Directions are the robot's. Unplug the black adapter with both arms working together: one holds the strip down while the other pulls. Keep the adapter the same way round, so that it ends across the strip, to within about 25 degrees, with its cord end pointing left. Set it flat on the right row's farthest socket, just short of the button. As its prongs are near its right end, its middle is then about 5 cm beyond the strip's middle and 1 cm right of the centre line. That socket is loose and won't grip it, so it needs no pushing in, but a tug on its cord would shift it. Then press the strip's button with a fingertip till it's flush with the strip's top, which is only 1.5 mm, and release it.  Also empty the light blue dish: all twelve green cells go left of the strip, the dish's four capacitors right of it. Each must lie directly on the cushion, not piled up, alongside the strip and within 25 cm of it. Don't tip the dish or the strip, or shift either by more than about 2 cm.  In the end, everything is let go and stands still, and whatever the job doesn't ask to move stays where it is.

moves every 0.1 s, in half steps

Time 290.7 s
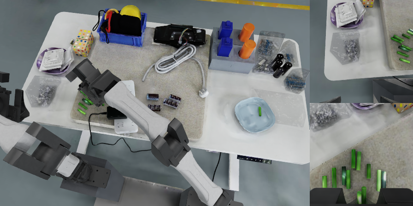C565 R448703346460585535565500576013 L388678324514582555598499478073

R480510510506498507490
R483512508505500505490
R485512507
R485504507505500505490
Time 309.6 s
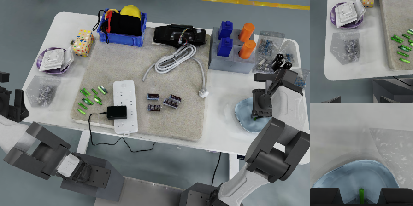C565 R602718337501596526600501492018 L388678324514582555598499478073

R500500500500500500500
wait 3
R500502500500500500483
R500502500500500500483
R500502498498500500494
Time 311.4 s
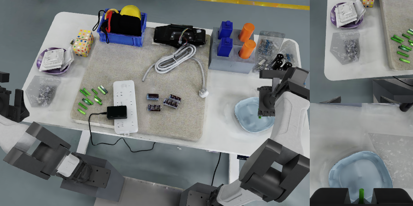C565 R599701332505593536600498492006 L388678324514582555598499478073

R471434449498498509495
R481452465497498507495
R486470480497498505495
R492486491
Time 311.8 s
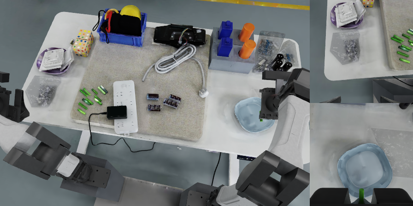C565 R597695327503593536600500493006 L388678324514582555598499478073

R495492497
R498490500
R498490500
R498490502
R498490502
R498490502
R498490502
R498490502
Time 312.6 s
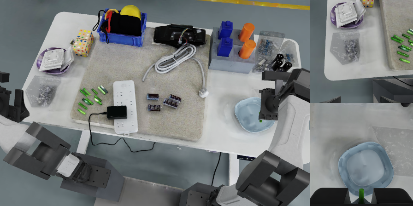C565 R597695326502594535600500493006 L388678324514582555598499478073

R498490502
R500490502
R500494502
hold
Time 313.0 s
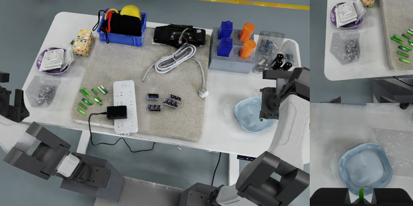C565 R597694327502593535600500493006 L388678324514582555598499478073

hold
hold
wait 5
R478500513500494502495
R454498524502490502495
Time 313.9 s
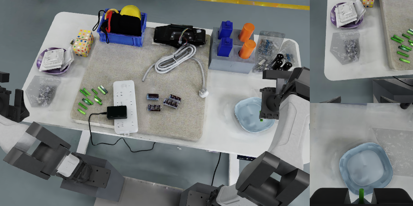C565 R596694327502594535600501494006 L388678324514582555598499478073

R434496534502486502495
R418494539503484504495
R418492539505488503495
R423490541504490501495
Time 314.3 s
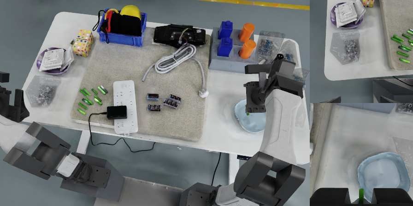C565 R583693333496593536600502506006 L388678324514582555598499478073

R425488540506492501495
R425488542506492501495
R429492543506492501495
R430494545504492499495
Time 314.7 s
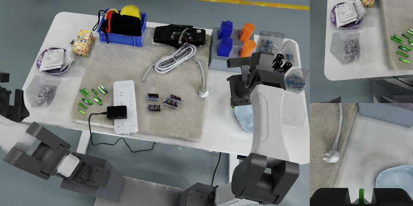C565 R570691339491592538599503515006 L388678324514582555598499478073

R430494545504492499495
R430494545504492499495
R429492541506492499495
R428492539506494499495
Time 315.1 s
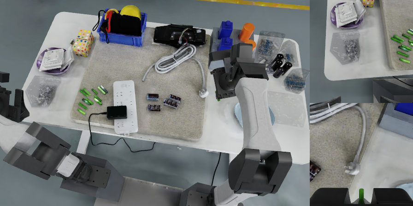C565 R557689345486591538597504524006 L388678324514582555598499478073

R427488531504492499495
R426484526504492499495
R424486516504492499495
R421492504502492498495
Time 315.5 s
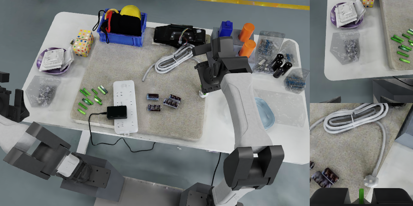C565 R544686349482590540594504533006 L388678324514582555598499478073

R420498498500492498495
R420500498500492498495
R422500498500494498495
R422500500502494498495
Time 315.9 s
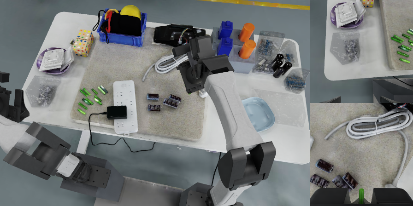C565 R530685349478589540591504541006 L388678324514582555598499478073

R420500500502494498495
R421500502502492498495
R421500502502492498495
R421502502502492498495
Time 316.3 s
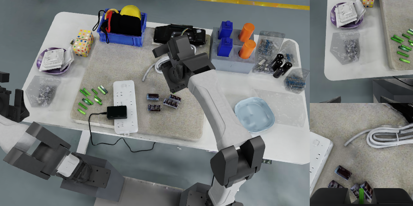C565 R515684349474588539587504549006 L388678324514582555598499478073

R420502500502492498495
R420502500502492498495
R420502500502492498495
R422502498502492498495
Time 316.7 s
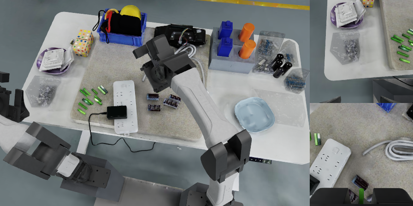C565 R501683349470587538582504556006 L388678324514582555598499478073

R422504498502492498495
R422504498502492498495
R420504498502492498495
R420506498501492496495
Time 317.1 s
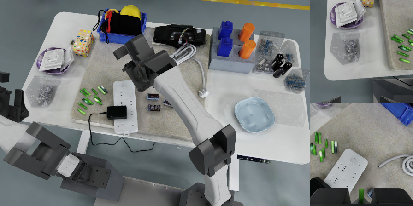C565 R487681349466586538577503563006 L388678324514582555598499478073

R422506498501492496495
R422508496501492496495
R425510493501492496495
R425510493502490498495
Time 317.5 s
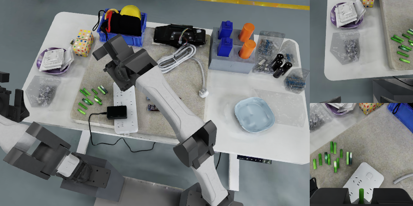C565 R472680350461584538572502569006 L388678324514582555598499478073

R425520493504490499495
R425528493506490501495
R433550493504494499495
R433560504
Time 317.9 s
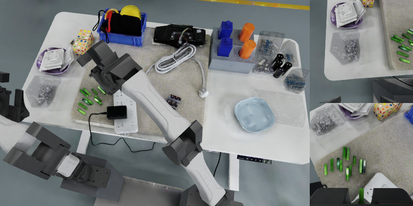C565 R461683348457583536566502575006 L388678324514582555598499478073

R445576511502502498495
R460590514496506493495
R478580513496506491495
R484574510496508493495
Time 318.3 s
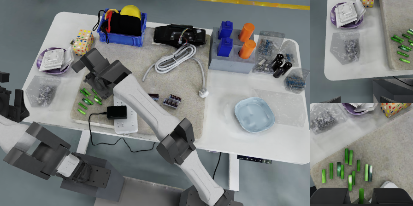C565 R456694348459585534566502575006 L388678324514582555598499478073

R485558507499506496495
R483550506502506498495
R485538505
R485534505
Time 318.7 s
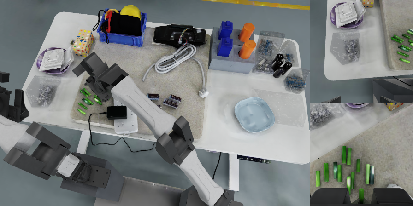C565 R454700349461586533566502575006 L388678324514582555598499478073

R487534507
R489532506
R491524506
R491522504
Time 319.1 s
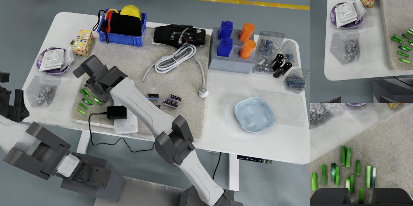C565 R454703349460586534567502575006 L388678324514582555598499478073

R493526504
R493528504
R492524502
R494518501
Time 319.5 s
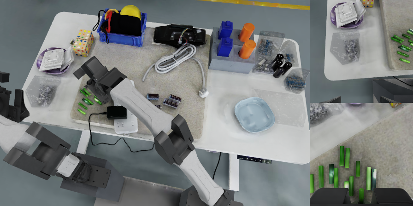C565 R453706350460585534567502575006 L388678324514582555598499478073

R494516501
R496512499502504498514
R496512501502504498509
R496512499502504498509
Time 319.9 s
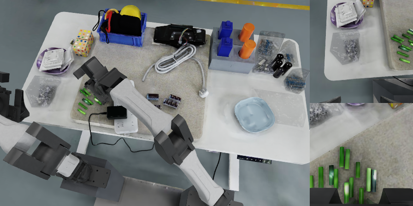C565 R453706350460585534567501574020 L388678324514582555598499478073

R498514498500504498495
R498514498
R498514498
R498514498
R498514498
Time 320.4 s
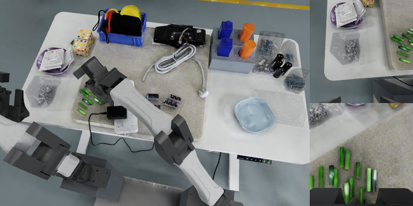C565 R453706350460585534567502574015 L388678324514582555598499478073

R500514498
R500514498
R500514498
R500514498
R500514498
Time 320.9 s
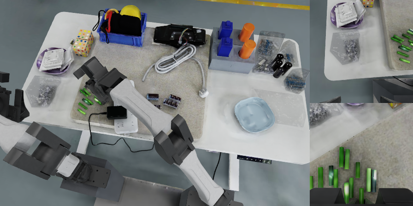C565 R453706350460585534567501574015 L388678324514582555598499478073

R500512498
R500510498
R500508498
R500506498
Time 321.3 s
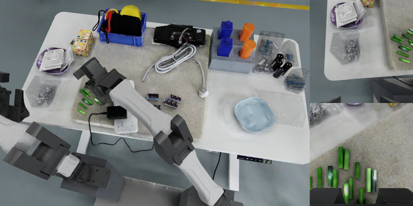C565 R453707350461585535568501573015 L388678324514582555598499478073

R500506498
R500506498
R500506498
R500506498
R500506498
R500506498
R500506498
R500506498
R500506498
R500506498
R500506498
R500506498
R500506498
R500506498
R500506498
R500480498503500504500
R500456498507498507500
R504430497508500509496
R507404496508500509500
R520380496508500509500 L512502510500506500500
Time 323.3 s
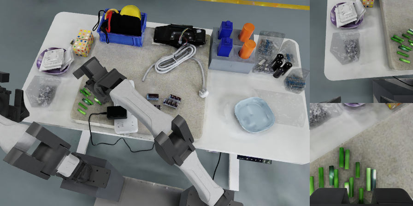C565 R453703350460584536568501573009 L388678324514582555598499478073

R527362494510498510500 L524502519500514500500
R544374495506500509500 L541502532500522500500
R562388491502502508500 L555504540500530500500
R564404495489508517500 L568504541500534500500
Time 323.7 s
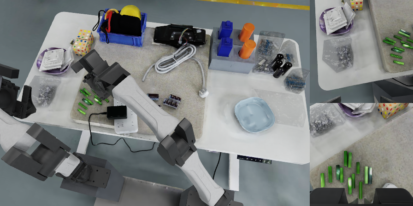C565 R455693349459583537569502573011 L394679329521582552594498465073

R563414499481514524500 L571502538500534500500
R557428500472518530500 L577500535500534500500
R550442494466518532500 L578500531500534502500
R540448486462516532500 L581504526500534500500
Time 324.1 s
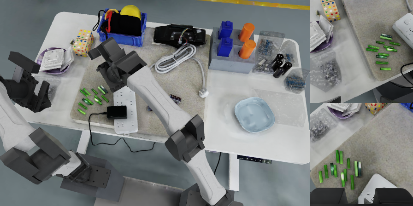C565 R464689352454583530575519563011 L407679336532582546584498445073

R535448481460516535500 L580504520500534500500
R535448481458516533500 L579504516500534502500
R535450483457516531500 L581502514502534502500
R537454482455516530495 L583502507502536502500
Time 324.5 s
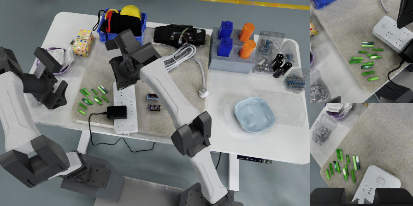C565 R469686352445582519577540549007 L421680339542582538570498428073

R534464485455516530495 L582502503502534502500
R533486483450516527496 L581504497500534500500
R533498481448516523500 L580504494500534500500
R529514474453512510500 L580504490500536500500
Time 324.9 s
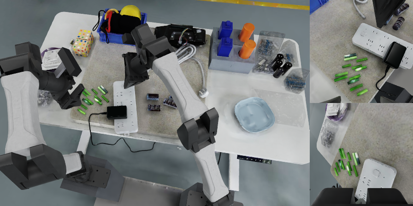C565 R474685352438578509576556534000 L433680339549582529554498416073

R524524468461506500500 L580504483500536502500
R515516472475502497500 L579504477502536502500
R510500480485500499500 L572504475502534502500
R507488486492500502500 L549504480502522502500
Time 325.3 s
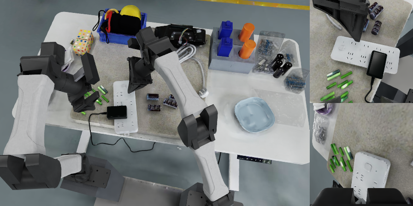C565 R477690349440580500578559523000 L449681336555582516531498405073

R506484491495500505500 L538504484500518502500
R505484493 L532504485500514502500
R505484495 L531504483500514502500
R504478497 L527504484500514500500
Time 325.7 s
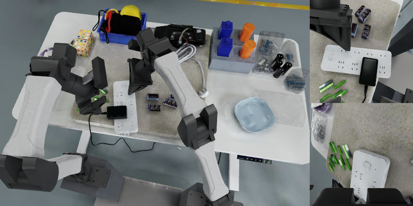C565 R477691348440580498578559521000 L454681333556582510521498402073

R502476498 L518504488500508502500
R502476498 L514502491502506502500
R502476498 L514502489502506502500
R504476499 L514502489502506502500
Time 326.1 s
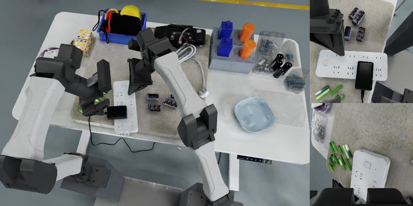C565 R477690348440580498578559521000 L457681332556582508516498401073

R504478499 L512502489500506502500
R502478498 L514504489500508502500
R502478498 L509504492
R502478498 L505504493
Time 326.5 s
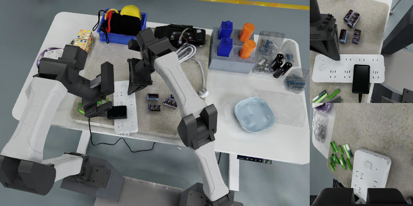C565 R477690348439580497577560521000 L460681331557582505512498401073

R504478499 L499504496
R502478500 L500504498
R502478500 L500502498
R502478498
R502478498
R502480500
R504480499
R504478499
R502478500
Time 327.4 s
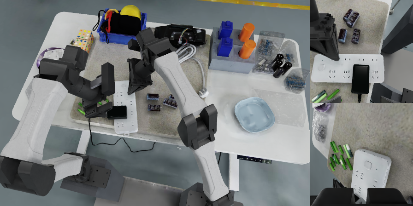C565 R477690348439579497577560521000 L460681330556583505512498401073

R502480498
R502480498
R502478500
R502480500
R502480500
R504478499
R502478500
R502480500
R502478498
R502478500
R502478500
R504480499
R502480500
R502480500
R502480498
R493488497500500502500 L506512501
R485498497 L515522501
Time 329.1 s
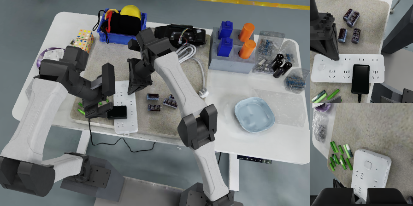C565 R477690348439579497577560521000 L460682330556583506512499401073

R477508497498502498500 L523532503
R469520496495502497500 L526532509502500500500
R469528498495502497500 L525530513
R476528503 L524530516
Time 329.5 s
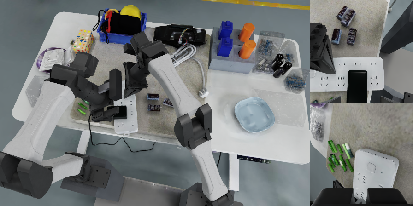C565 R472694346440580494578560518000 L464688329556583502510496401073

R488520509502504498500 L522528516506496499500
R496516511501504496500 L522524516506496499500
R499514513 L522522516506496499500
R500520510501502496500 L522522516504496499500
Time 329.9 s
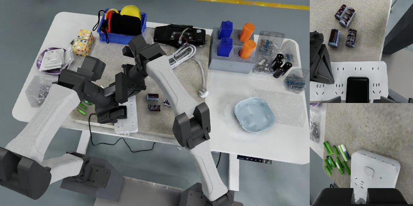C565 R471698346441581493579559516000 L467693330556583503510497400073

R502522510503500493500 L519522514
R504524507503500493500 L517522513
R507532507502500489500 L513516512
R512540508501500485500 L506508511
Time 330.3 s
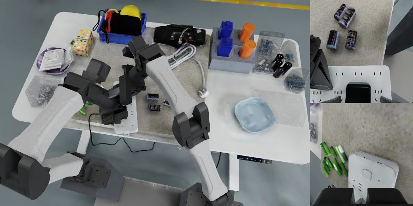C565 R471699346442581492580559515000 L470696330556583504510498401073

R518554507500500482500 L504502509
R522566506497500478500 L502502508
R522566506497500478500 L501502506
R527574505497500474500 L501502504
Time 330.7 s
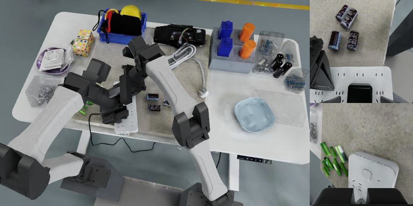C565 R471699347442581492580558515000 L470696331556583505511499401073

R529582504496500472500 L501502504
R534590505495500468500 L499504504
R534590505495500468500 L499502504
R536594505495500466500 L501504504
R540598504495500464500 L501502504
R542604504494500462500 L499504504
R544610503494500462500 L499504504
R546614503494500460500 L499502504
R546614503494500460500 L499504504
R546612503494500460500 L501502504
R546612503494500460500 L499502504
R546612503494500460500 L499504504
R546612503494500460500 L499502504
R546612503494498460500 L499502504
R546612503494498460500 L499504504
R546612503494498460500 L499504504
R546612503494500460500 L501502504
R546612503494498460500 L499504504
R546612503494498460500 L499504504
R546612503494498460500 L499504504
R546612503494498460500 L499504504
R546612503494498460500 L501504504
R546612503494498460500 L500504502
R546612503494498460500 L500502502
R546612503494498460500
R546612503494498460500
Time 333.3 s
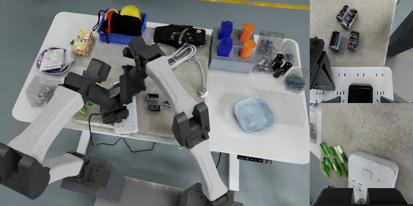C565 R471700347442581492580558515000 L470696331556583505511499401073

R546612503494498460500 L500502502500500500460
R546612503494498460500 L500502502500500500460
R546612503494500460500 L500502502498500500460
R546612503494498460500 L500502500498500500460
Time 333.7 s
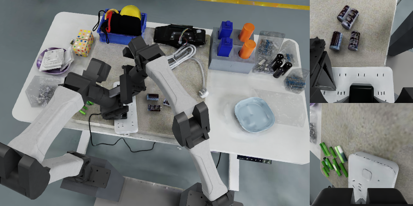C565 R471700347442581492580558515000 L470696331556583506511500401041

R546612503494498460500 L500502498498500500460
R546612503494498460500 L500502498498500500460
R546612503494498460500
R546612503494498460500 L505494503501500496490
R546612503494498460500 L508484511507500493490
R546612503494498460500 L513476514508502490490
R546612503494498460500 L518468517512502487490
R546612503494498460500 L521464520513502485490
R546612503494498460500 L523458522517504484490
R546612503494498460500 L526452525519504482490
R546612503494500460500 L528448527521504481490
R546612503494498460500 L528444529522504479490
R546612503494498460500 L531440530524504479490
R546612503494498460500 L533438532524504477490
R546614503494498460500 L534434534526504476490
R546614503494498460500 L536430535528506476490
R546614503494498460500 L536428537527506474490
R546614503494498460500 L536428537527506474490
R546614503494498460500 L536428537527506474490
R546614503494498460500 L537428529520504479490
R546614503494498460500 L535428523514504487490
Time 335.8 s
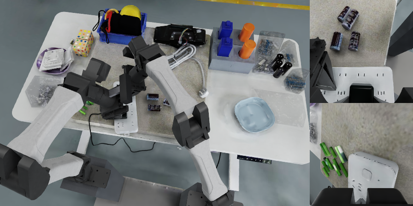C565 R471699347442581492580559515000 L470695332556583506511500401041

R546614503494498460500 L535430523512502487490
R546614503494498460500 L532434518507502493490
R546616503494498460500 L531438510501500494490
R545614501494498460500 L530454508501502496490
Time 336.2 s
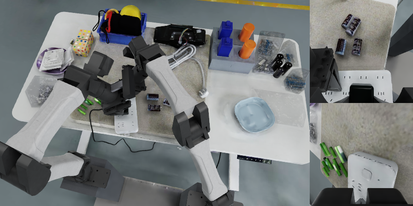C565 R472699347442581492580559515000 L473689334555583507511501401041

R546614503494498460500 L518478498
R546612503494498460500 L504490491494500499490
R546612503494498460500 L501490494
R546612503494498460500 L502488498
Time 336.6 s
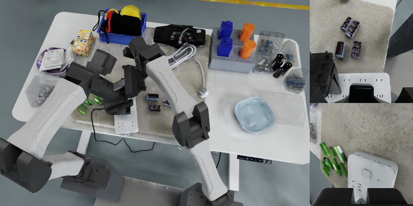C565 R472699347442581492580559514000 L474688333555583505511499401041

R546612503494498460500 L504488499
R546612503494498460500 L504488499
R546612503494498460500 L504486501
R546612503494498460500 L504486501
R546612503494498460500 L504486501
R546612503494498460500 L504486499
R546612503494498460500 L504486501
